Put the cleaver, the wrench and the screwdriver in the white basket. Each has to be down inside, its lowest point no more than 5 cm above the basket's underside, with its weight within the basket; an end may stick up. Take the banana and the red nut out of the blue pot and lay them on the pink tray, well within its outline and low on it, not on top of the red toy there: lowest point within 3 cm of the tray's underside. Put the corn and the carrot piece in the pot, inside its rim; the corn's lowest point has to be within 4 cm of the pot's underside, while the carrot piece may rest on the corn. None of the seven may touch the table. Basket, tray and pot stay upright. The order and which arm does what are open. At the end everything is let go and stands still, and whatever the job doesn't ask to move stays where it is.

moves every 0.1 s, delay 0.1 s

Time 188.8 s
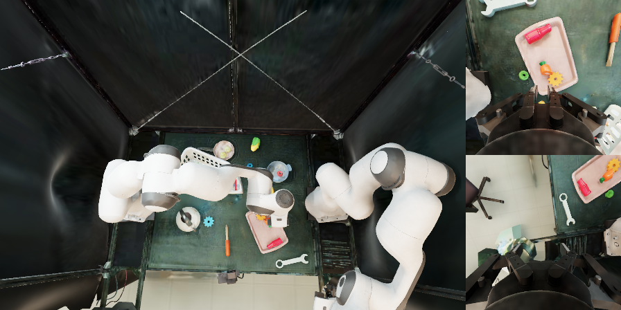C569 R581794202500600500520500598085e619679302 L538824288499600500400499493015e435705304

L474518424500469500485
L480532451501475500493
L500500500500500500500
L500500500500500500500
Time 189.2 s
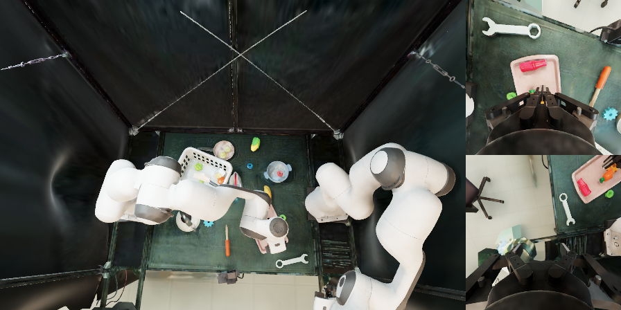C569 R581794202500600500520500598085e619679302 L532829268499600500403499475001e434705296

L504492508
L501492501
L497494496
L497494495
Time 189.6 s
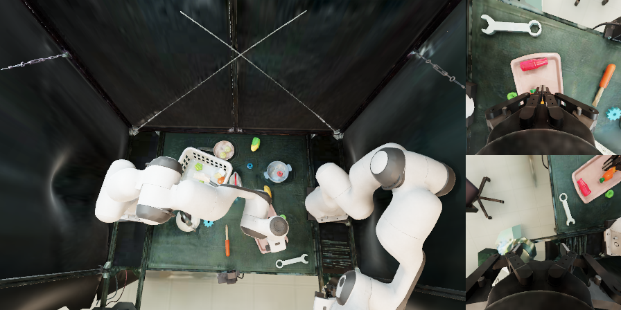C569 R581794202500600500520500598085e619679302 L533828271500600500403500476001e434706296

L497494495
L495488496500499500514
L493481498
L496479518500502501517
L497479539500504501513
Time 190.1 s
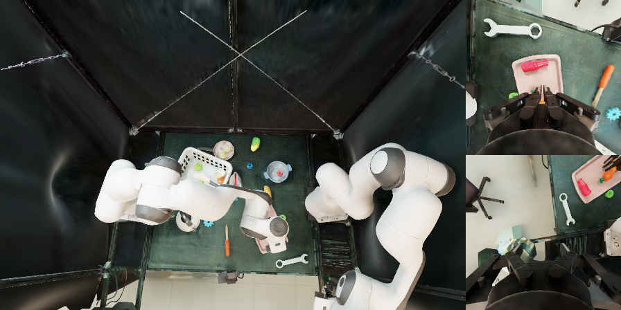C569 R581794202500600500520500598085e619679302 L534825270501600500403501476014e434705297

L501487565500506502515
L504494585500506502511
L504502595499507502518
L503507596499507502511
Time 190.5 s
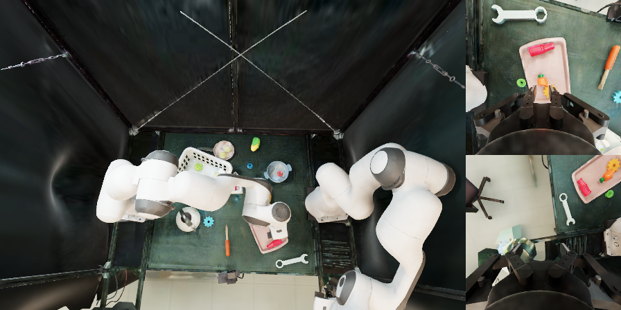C569 R581794202500600500520500598085e619679302 L537822287501600501402501481030e433703302

L500514583499508502527
L500520569499509502518
L499525540498507501518
L500528516498505501510
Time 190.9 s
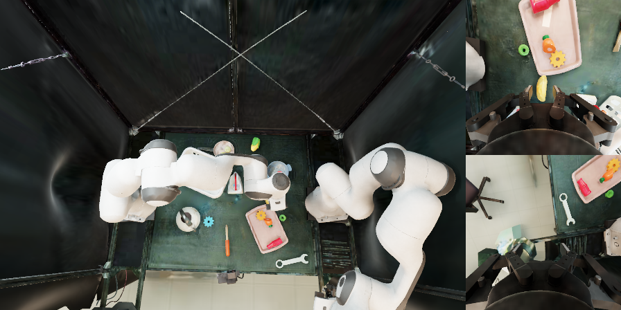C569 R581794202500600500520500598085e619679302 L537825316499600501401500489056e434704311

L499522501498503500500
L497515494
L498508495
L499504497
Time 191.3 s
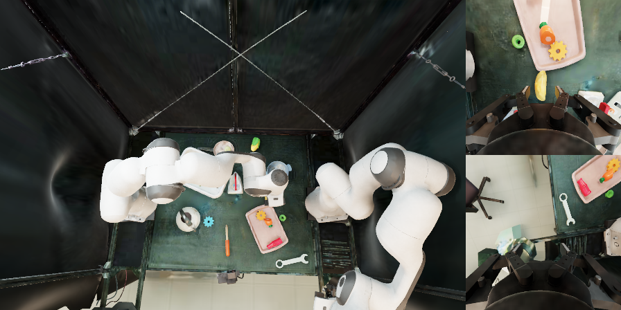C569 R581794202500600500520500598085e619679302 L536830317499600501400499491058e436706313

L499503498
L498503498
L498503498
L498503498
L498503499
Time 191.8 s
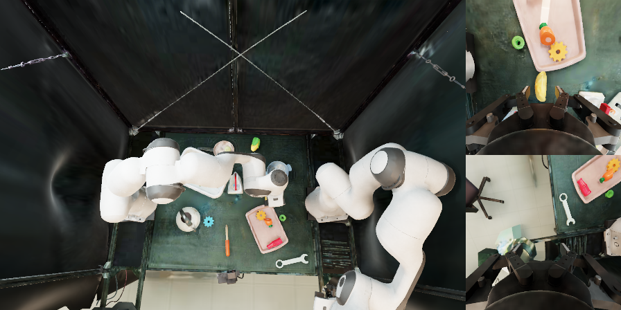C569 R581794202500600500520500598085e619679302 L537830317499600500400499491058e436706313

L498502499
hold
hold
hold
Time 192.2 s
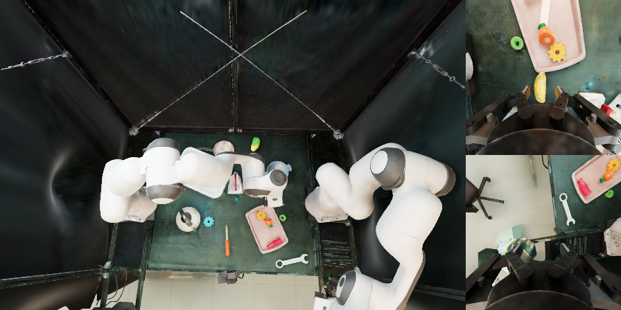C569 R581794202500600500520500598085e619679302 L536831316499600499400499492058e436706313

hold
L504503503500503500500
L509508505500506500500
L509516506500505500500
L510525506500504500500
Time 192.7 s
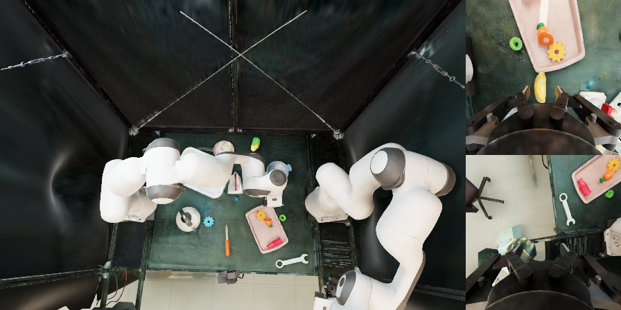C569 R581794202500600500520500598085e619679302 L536832316500600499400499495058e436706313

L509528506
L509528505
L508521504
L507514504
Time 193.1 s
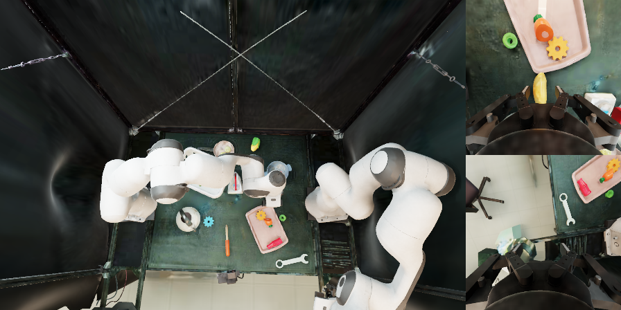C569 R581794202500600500520500598085e619679302 L536839317499600499400499497058e438710313

L507507504
L507503504
L507501504
L507501504
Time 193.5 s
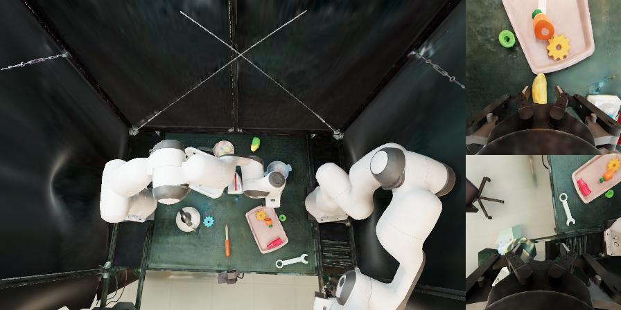C569 R581794202500600500520500598085e619679302 L536840317499600499400499497058e439711313

L506502503
L504503502
L502503501501500501460
L501501500501500501460
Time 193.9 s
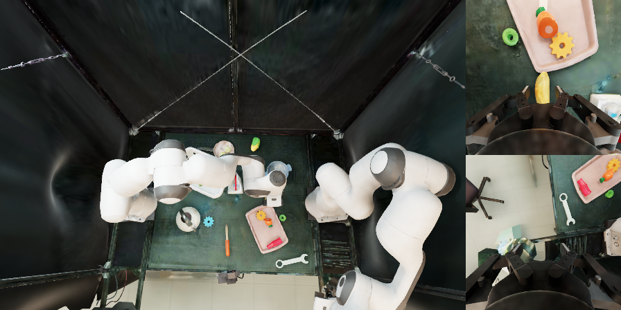C569 R581794202500600500520500598085e619679302 L538841318500600499400500497054e440712314

L500500499501500501460
L499498499500500501460
L498498500500499501463
L497498500500499501468
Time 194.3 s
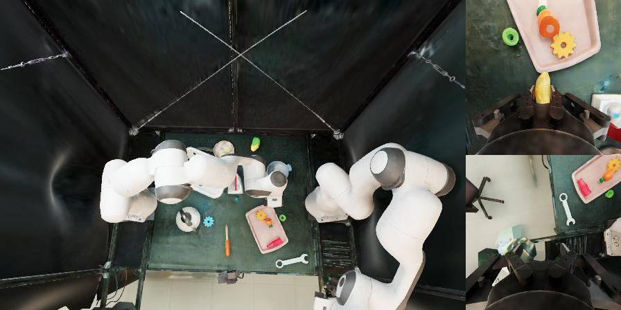C569 R581794202500600500520500598085e619679302 L538841318500600499400500498032e441713314

L498499501500499500468
L498499500500499500468
L499499500
L499499500
L499499500
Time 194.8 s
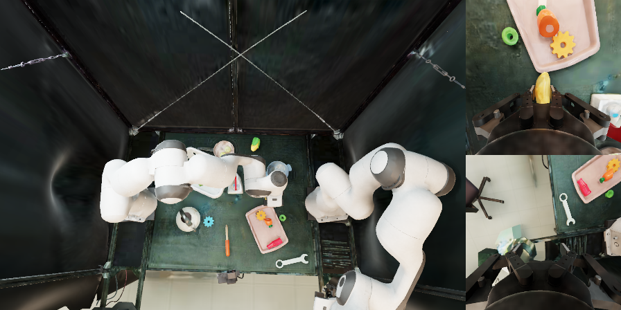C569 R581794202500600500520500598085e619679302 L538841318499600499400499497032e441712314

L499499500
L499499500
L499499500
L499499500
L499499500
L499499500
L499499500
L499499500
L499499500
L499499500
L499499500
L499499500
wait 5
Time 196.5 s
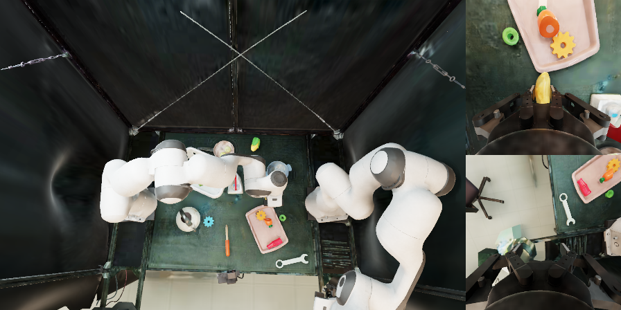C569 R581794202500600500520500598085e619679302 L538841318499600499400499497032e440712314

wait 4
L498494500
L495487499
L494470495500498500490
L494454491500495500490
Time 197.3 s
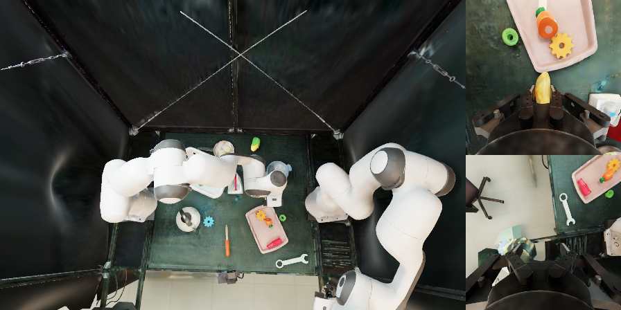C569 R581794202500600500520500598085e619679302 L537839318500600499400500497032e438710313

L490447470500491500490
L487446450500487501490
L484460428500487501490
L483475414500487502490
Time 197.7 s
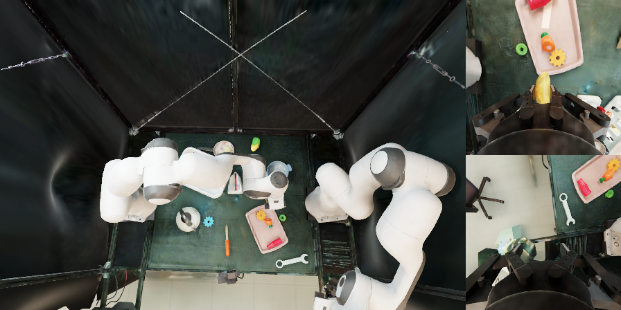C569 R581794202500600500520500598085e619679302 L536823308501600499401501486032e433703310

L484492408500488502490
L487503409500488502490
L489520420501487501490
L491533431501485501490
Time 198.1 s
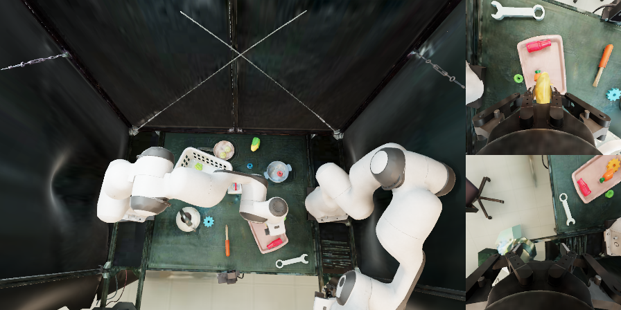C569 R581794202500600500520500598085e619679302 L532820283500600499403500476032e430701302

L496545457501488501490
L503553480501492500490
L507549497501496499490
L509541505
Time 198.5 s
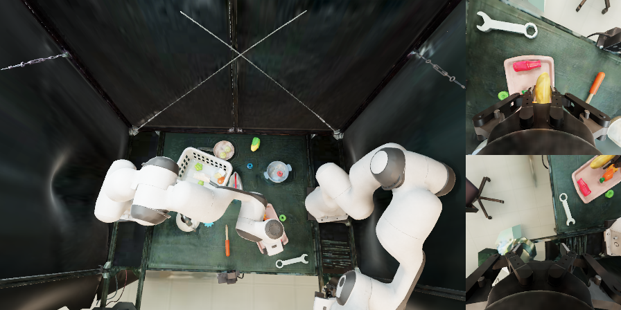C569 R581794202500600500520500598085e619679302 L528832268498600499406498466032e433704295

L507526505
L505514502
L505507500
L505504499
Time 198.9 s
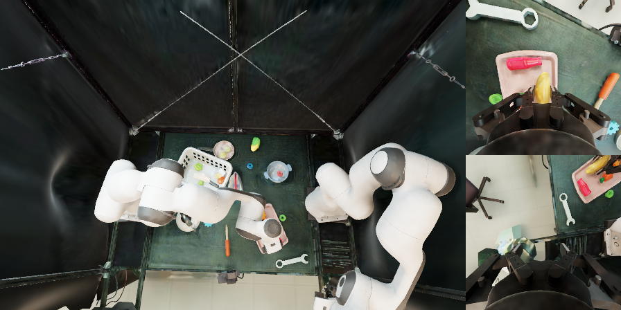C569 R581794202500600500520500598085e619679302 L528837269498600499406498465032e435707295

L505504499
L505504499
L504504500
L503504499
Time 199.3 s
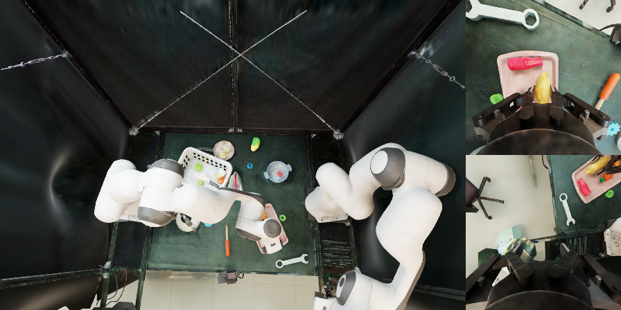C569 R581794202500600500520500598085e619679302 L529837269500600500406499465032e435707295

L503504499
L502504499
L502502500
L503501500
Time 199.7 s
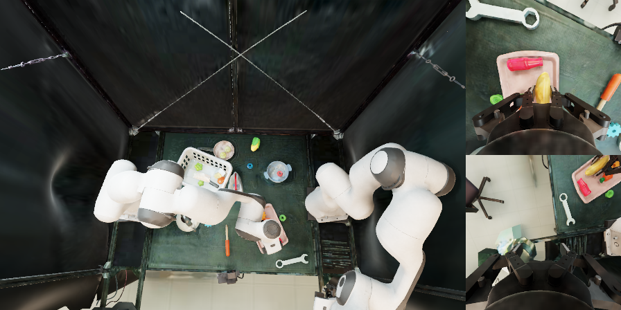C569 R581794202500600500520500598085e619679302 L529838269500600500406500465032e435708294

L503500500
L503499499
L502499499
hold
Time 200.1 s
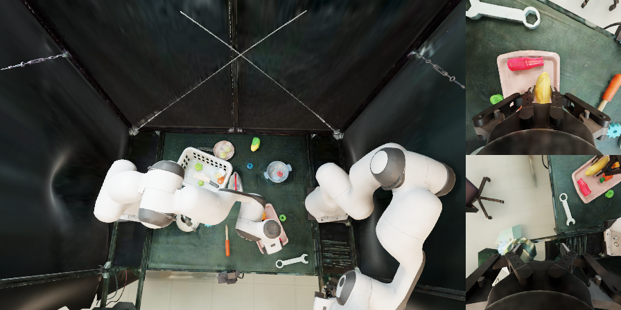C569 R581794202500600500520500598085e619679302 L529838269500600500406500465032e436708294

hold
hold
hold
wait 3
L499499500499500501514
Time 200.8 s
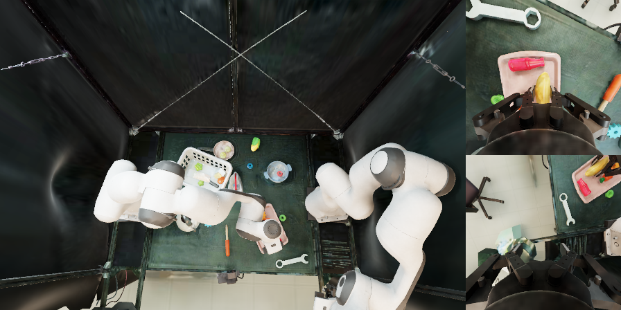C569 R581794202500600500520500598085e619679302 L529838269500600500406500465032e436708294

L499499500499500501514
L499499500499500501514
L499499500499500501508
L497492500
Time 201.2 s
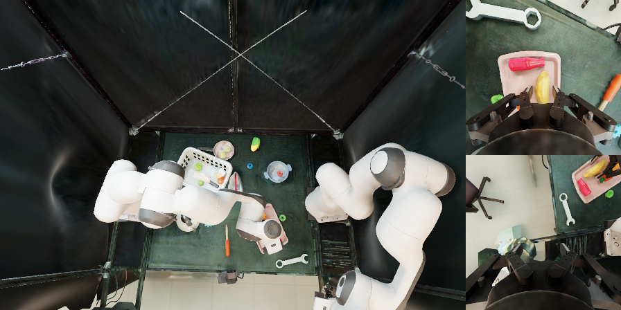C569 R581794202500600500520500598085e619679302 L529838269500600500406500465046e436708294

L495485501
L501477495500486500500
L506471490500473500500
L522470473500458500500
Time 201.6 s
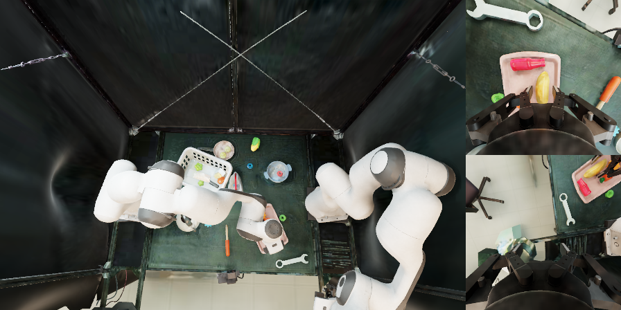C569 R581794202500600500520500598085e619679302 L530835268499600499410499455046e436708293

L536473459500450500500
L551481444501446499500
L564491435502444499500
L566505438499444496500
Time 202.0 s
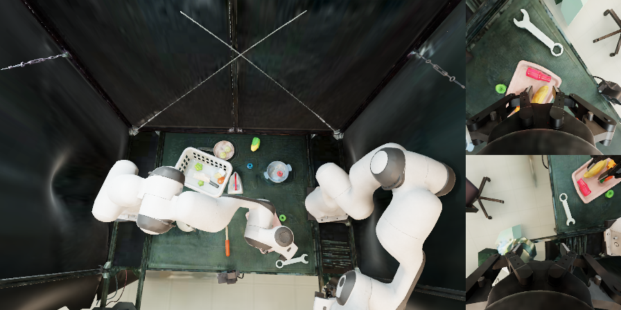C569 R581794202500600500520500598085e619679302 L540825255499600498445498417046e437713287

L565515444497444493500
L555528458495443491500
L544535470494443491500
L532534482495458492500
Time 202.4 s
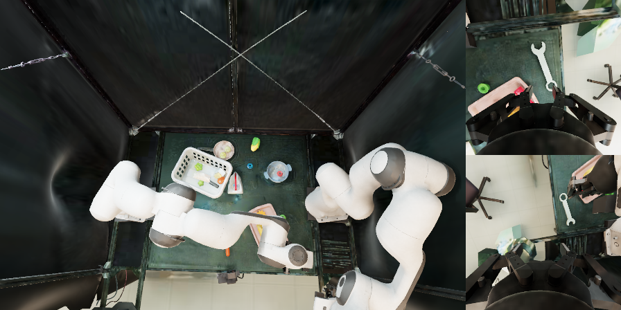C569 R581794202500600500520500598085e619679302 L553829241505600495492496400046e442726279

L522530491497474493500
L513518497499486495500
L508507501500493496500
L506498501500496496500
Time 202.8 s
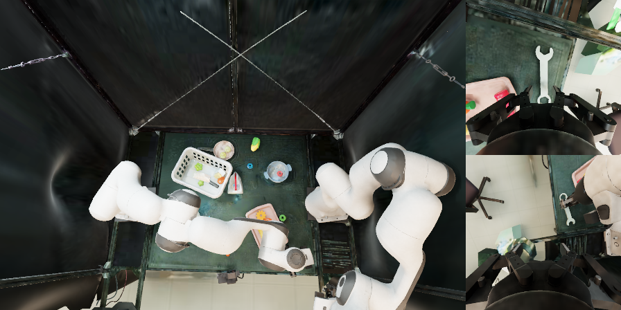C569 R581794202500600500520500598085e619679302 L558839238510599494519492402046e445735276

L506495500500497496500
L505495500500498497500
L504495500501498497500
L504495500501499497500
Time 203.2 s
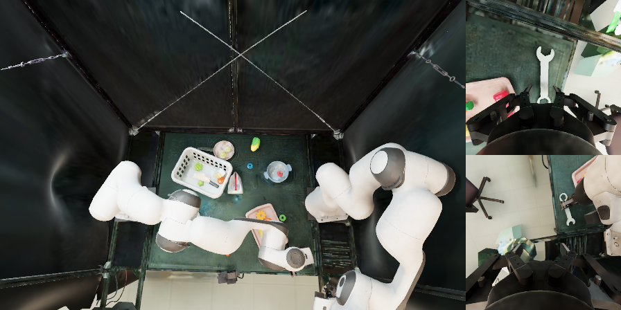C569 R581794202500600500520500598085e619679302 L558839238511599494521492403046e445735276

L504495500501499497500
L503496500
L501497500
hold
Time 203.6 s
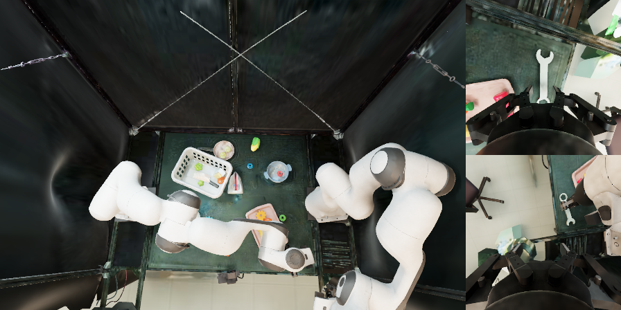C569 R581794202500600500520500598085e619679302 L559838238513599495521492403046e445735275

L498499501
L498500502
L498500502
L497500502
L497500501
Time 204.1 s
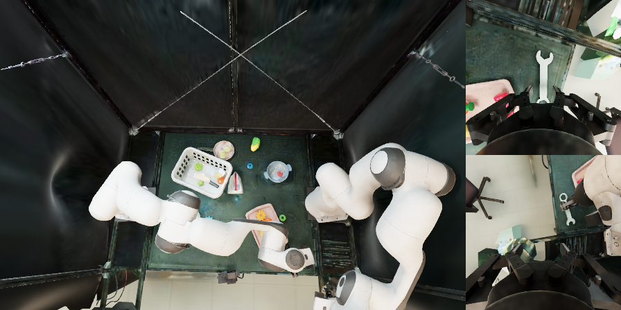C569 R581794202500600500520500598085e619679302 L560838238514599495521492403046e444735275

L498500501
L498499500
hold
hold
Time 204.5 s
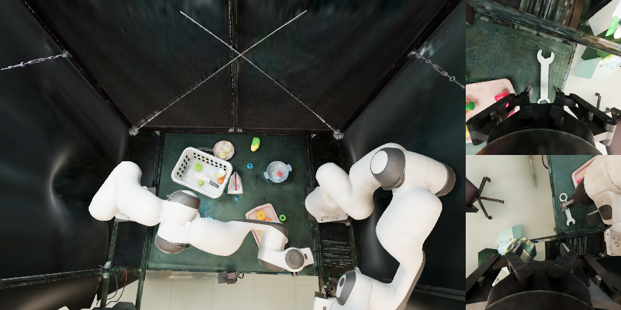C569 R581794202500600500520500598085e619679302 L559838239514599495522492403046e444735275

hold
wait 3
L501505497
L503509494499502499500
L504513494
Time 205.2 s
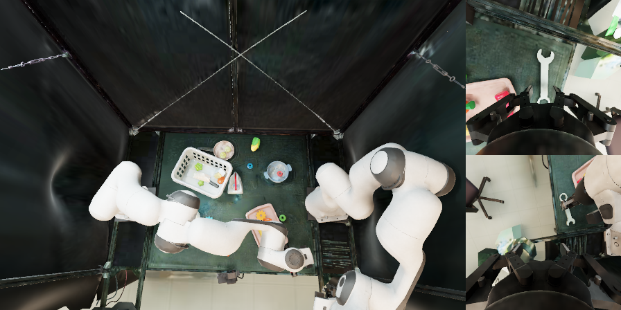C569 R581794202500600500520500598085e619679302 L559838238513599495521492403046e444734275

L505517495499501498500
L506518497
L506517498
L506513499
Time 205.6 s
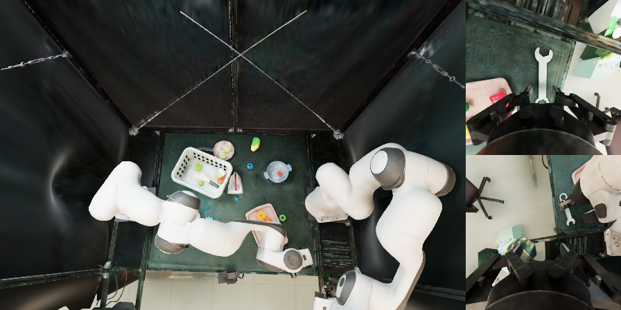C569 R581794202500600500520500598085e619679302 L559841237514599494521491403046e444735274

L506509498
L506506498
L506505498
L506505498500501499460
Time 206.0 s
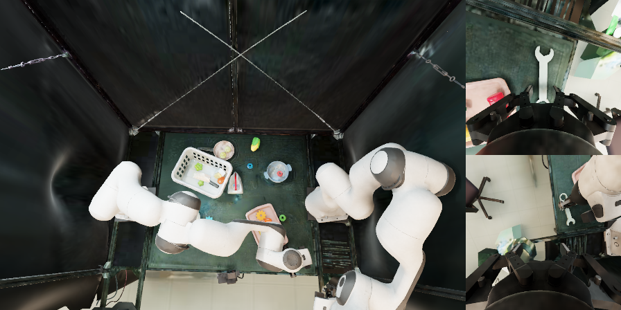C569 R581794202500600500520500598085e619679302 L559842237515599494521491403046e445736274

L506505498500501499460
L506504498500501499460
L505503498500501499466
L504501499500501499475
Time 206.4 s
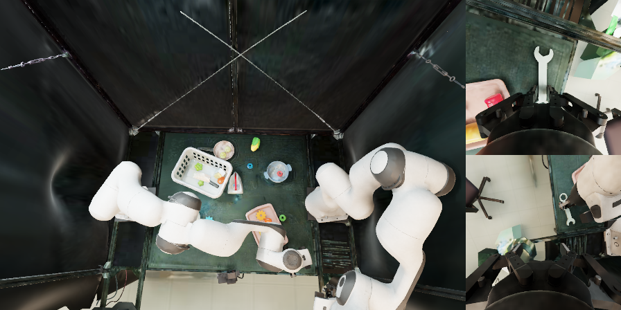C569 R581794202500600500520500598085e619679302 L560843237515599494521491403019e445737274

L502501501500501500481
L501501502500500500481
L500501502500500500481
L500501502
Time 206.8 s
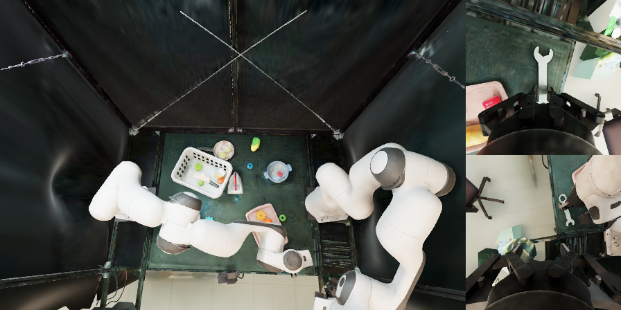C569 R581794202500600500520500598085e619679302 L560843236516599494520491402019e445738274

L499501502
L499501502
L499501502
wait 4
L495494502
L492487504500500501490
L487468508501502503490
L483449511503504505490
L467435526505507511490
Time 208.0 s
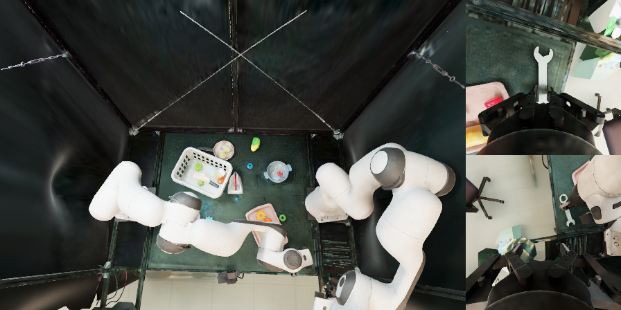C569 R581794202500600500520500598085e619679302 L560841238515599494519491402019e444735275

L452427540507510516490
L437436556506511513490
L427448565505511509490
L417462570503511505490
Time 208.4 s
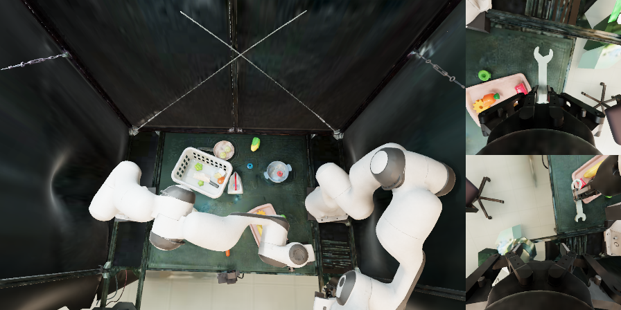C569 R581794202500600500520500598085e619679302 L551824249505600497509497400019e439721279

L409471571502511503490
L406474570501512501490
L405474569500513501490
L405472568500513500490
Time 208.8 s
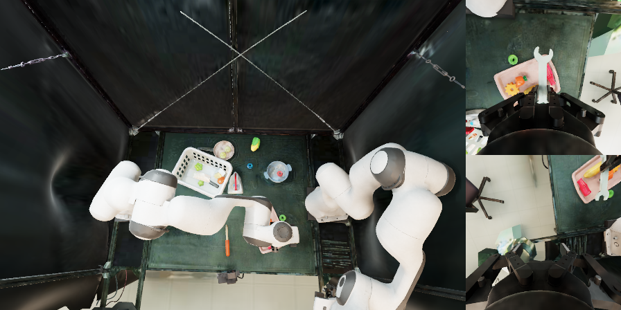C569 R581794202500600500520500598085e619679302 L535820267502600499500499400019e429704287

L407471567500514499490
L409471566500514498490
L410472565499514498490
L411473564499514498490
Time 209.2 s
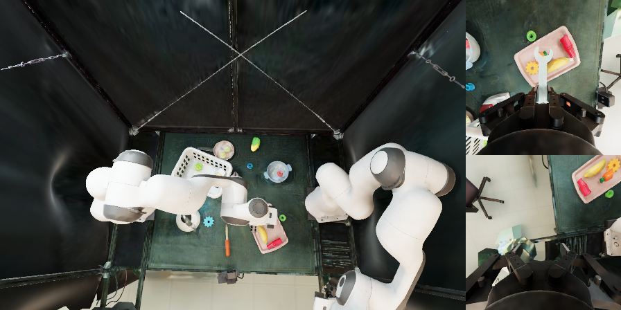C569 R581794202500600500520500598085e619679302 L511814289502600499486499401019e411688298

L413474563499514498490
L414474562499514498490
L415475560499514497490
L416475559498514497490
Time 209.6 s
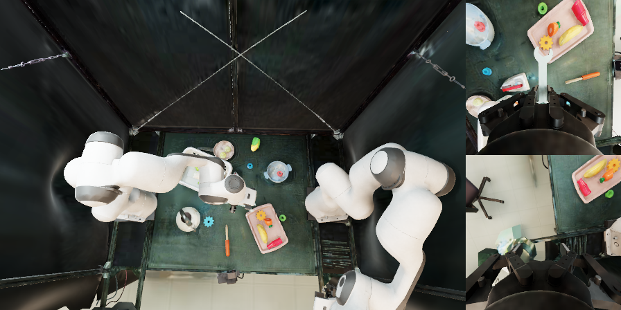C569 R581794202500600500520500598085e619679302 L492810307502600499475499403019e394681308

L417476558498513496490
L418477557498513497490
L419478556498513497490
L423484557499513498490
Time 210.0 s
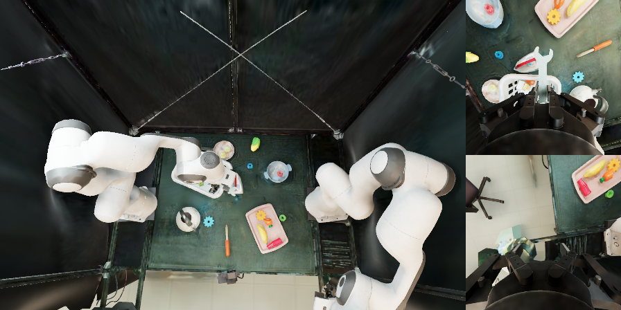C569 R581794202500600500520500598085e619679302 L470804330503600498462499408019e369679317

L428491557499513498490
L438516548499513498490
L448540538499514498490
L466563517499511499490
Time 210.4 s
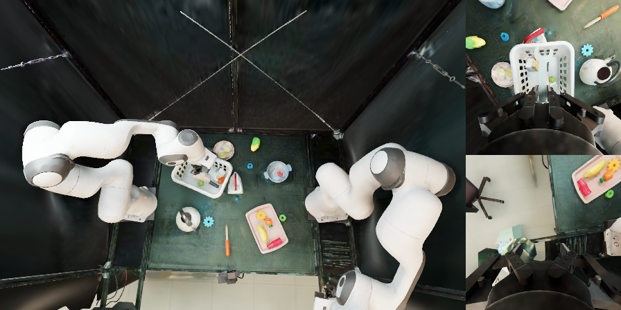C569 R581794202500600500520500598085e619679302 L452805348506600496451500413019e356681320

L481577502500507500490
L491576494501504502490
L496571491502503504490
L497556494502502504490
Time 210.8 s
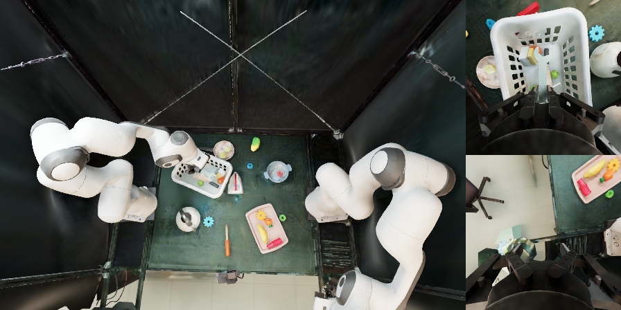C569 R581794202500600500520500598085e619679302 L448824348509599493447499415019e368680322

L497543497503502504490
L494527499503502503490
L493514498503502503490
L496506498
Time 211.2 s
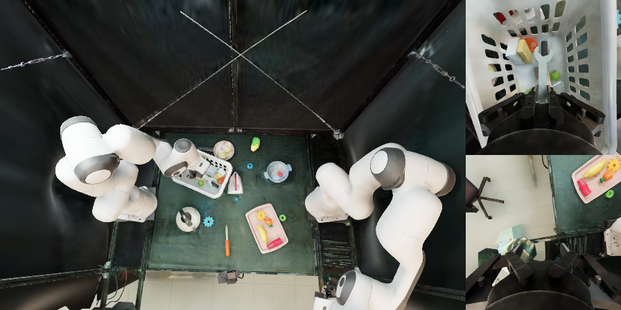C569 R581794202500600500520500598085e619679302 L447834348507600495446500416019e385680321

L498501496
L499500495
L499500495
L499500495
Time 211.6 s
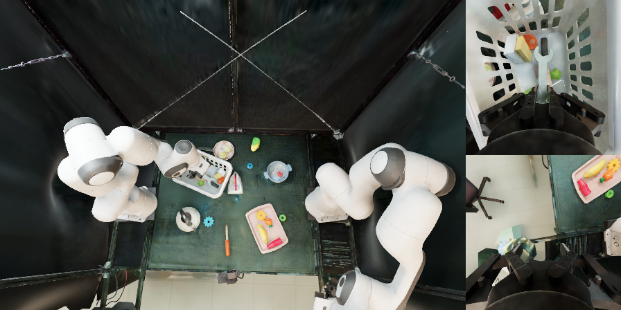C569 R581794202500600500520500598085e619679302 L446835348506600497445500416019e387680320

L499500495
L499500495
L498500495
L498500496
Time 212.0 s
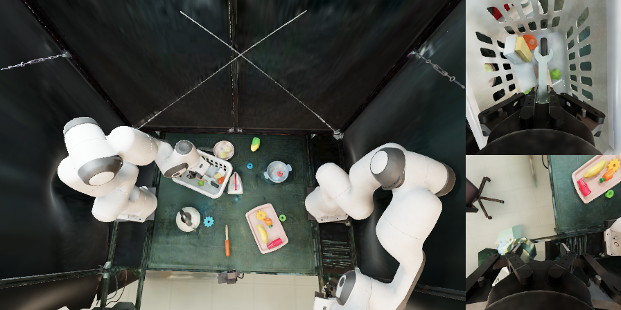C569 R581794202500600500520500598085e619679302 L446835348506600497445501416019e387680320

L498500496
L498500496
L499500496
L500500496
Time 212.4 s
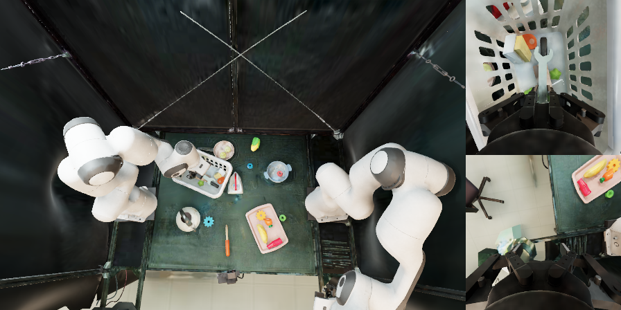C569 R581794202500600500520500598085e619679302 L446835348505600497446500416019e387680320

L500499497
L500499498
hold
hold
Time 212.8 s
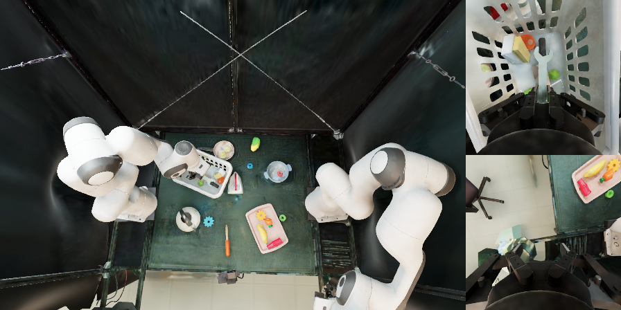C569 R581794202500600500520500598085e619679302 L446835347505600496445500416019e387680320

hold
hold
hold
hold
L500500501500500500514
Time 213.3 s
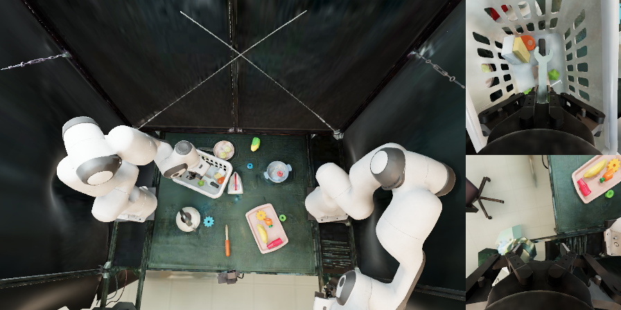C569 R581794202500600500520500598085e619679302 L446835347505600496446500416019e387680320

L500500501500500500511
L500500501500500500511
hold
L497493500
